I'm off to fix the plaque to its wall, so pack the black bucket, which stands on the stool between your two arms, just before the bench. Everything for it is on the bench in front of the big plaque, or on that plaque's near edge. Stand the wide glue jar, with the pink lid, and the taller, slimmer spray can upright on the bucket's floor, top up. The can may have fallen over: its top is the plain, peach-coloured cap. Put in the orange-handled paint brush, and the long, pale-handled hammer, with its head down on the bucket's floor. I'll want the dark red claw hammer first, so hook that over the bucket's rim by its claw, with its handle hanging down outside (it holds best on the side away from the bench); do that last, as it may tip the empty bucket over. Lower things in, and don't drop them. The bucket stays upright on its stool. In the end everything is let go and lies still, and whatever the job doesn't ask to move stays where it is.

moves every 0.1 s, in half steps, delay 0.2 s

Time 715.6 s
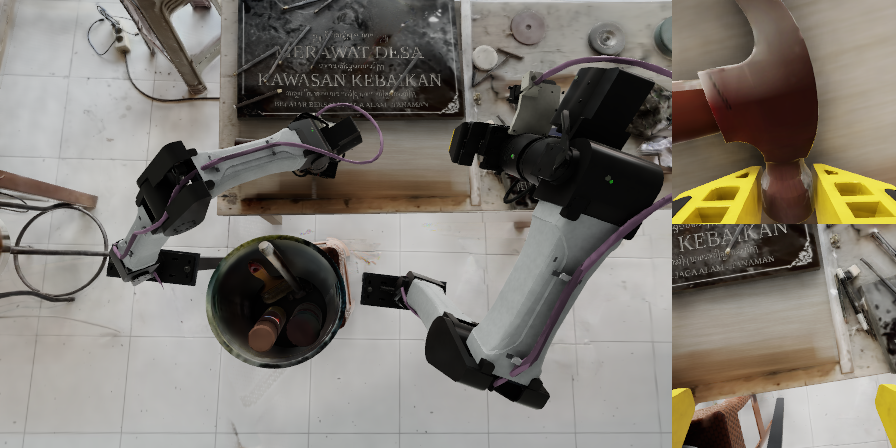C583 R568626299504588548599502489093 L496703312502599516598501479025

L509380505
L512392508506498493490
L507416508506498493490
L500440504505498496490
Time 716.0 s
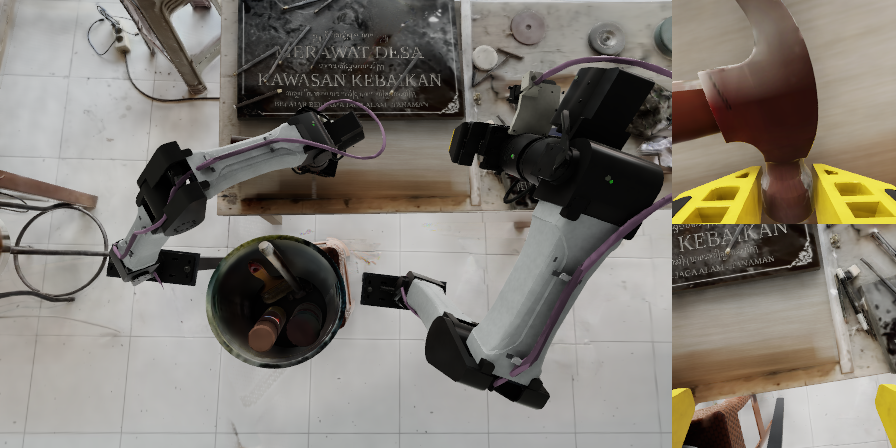C583 R568626299504588548599502489093 L496695311501599514598502479025

L499446503505498496490
L505446507508498493490
L510446509509500490490
L513446510509500490490
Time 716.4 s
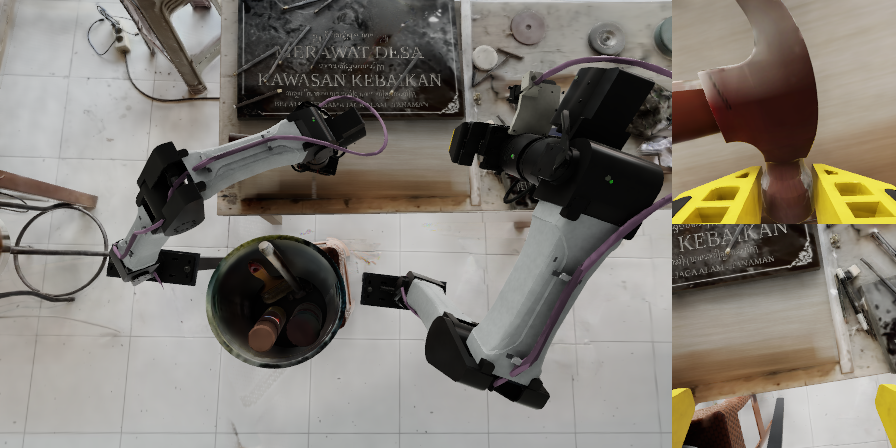C583 R568626299504588548599502489093 L494695310498599512598504479025

L511448511509500490490
L510454509507498491490
L505466507506500493490
L501484504
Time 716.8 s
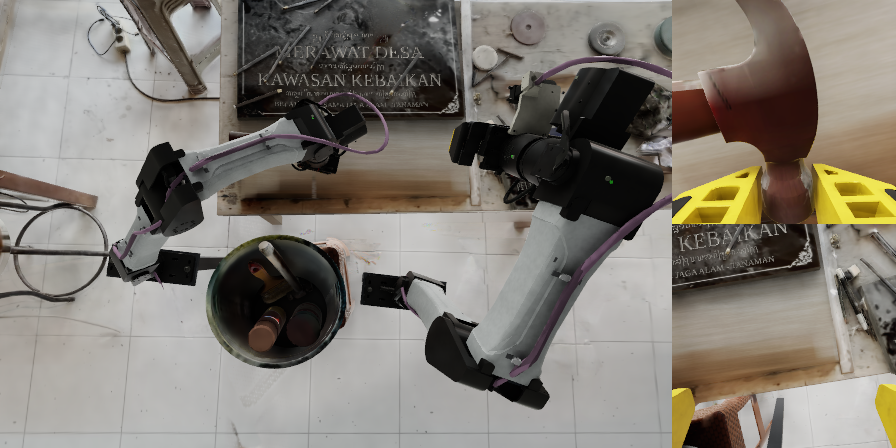C583 R568626299504588548599502489093 L496689311502599515598501479025

hold
L496512501
L496512501
L496512501
